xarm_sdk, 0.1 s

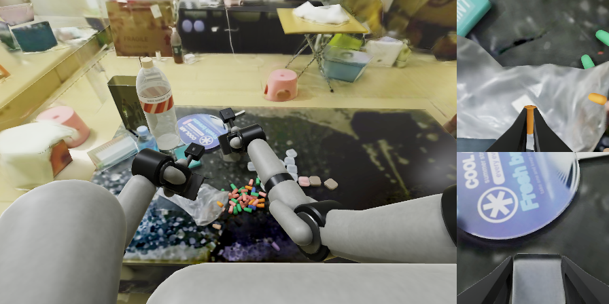R 660 63 43, 63 32 -70, 46 -89 1, 44. L 450 163 58, 42 -18 -89, -41 -91 0, 5. Base. Camera 64 59 611, 70 0 -72, 0 -100 0
right.set_servo_cartesian([660.0, 63.1, 43.0, 179.5, -45.3, 27.5])
right.set_gripper_position(416)
left.set_servo_cartesian([450.4, 163.1, 58.2, -179.9, -27.1, -24.0])
left.set_gripper_position(49)
base.move(0.0, 0.0, 0.0)

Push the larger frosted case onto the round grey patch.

right.set_servo_cartesian([658.4, 60.7, 25.8, 179.5, -45.0, 27.4])
right.set_gripper_position(356)
left.set_servo_cartesian([455.4, 170.6, 48.2, -180.0, -27.1, -23.6])
left.set_gripper_position(191)
base.move(0.0, -0.1, 0.0)
